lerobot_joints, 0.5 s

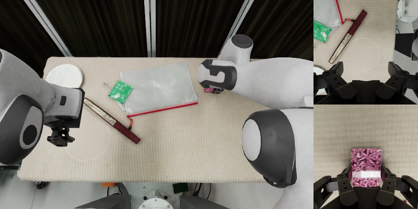R joints 0 34 -2 -113 2 147 42, 615 -272 21, 1 0 -100, -100 0 -1, 54. L joints -1 -40 1 -153 -1 113 45, 333 251 298, 0 -3 -100, -100 -1 0, 85. Camera 184 -1 864, 36 0 -93, 2 -100 0
{"right_j1.pos": -0.5, "right_j2.pos": 34.2, "right_j3.pos": -1.7, "right_j4.pos": -112.6, "right_j5.pos": 1.6, "right_j6.pos": 147.1, "right_j7.pos": 42.2, "right_grip.pos": 63, "left_j1.pos": -0.7, "left_j2.pos": -39.7, "left_j3.pos": 1.1, "left_j4.pos": -153.2, "left_j5.pos": -0.9, "left_j6.pos": 113.3, "left_j7.pos": 45.3, "left_grip.pos": 100}

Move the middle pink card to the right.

{"right_j1.pos": 0.5, "right_j2.pos": 25.5, "right_j3.pos": -1.8, "right_j4.pos": -124.3, "right_j5.pos": 1.6, "right_j6.pos": 149.8, "right_j7.pos": 43.0, "right_grip.pos": 49, "left_j1.pos": -0.7, "left_j2.pos": -39.7, "left_j3.pos": 1.1, "left_j4.pos": -153.2, "left_j5.pos": -0.9, "left_j6.pos": 113.3, "left_j7.pos": 45.3, "left_grip.pos": 100}
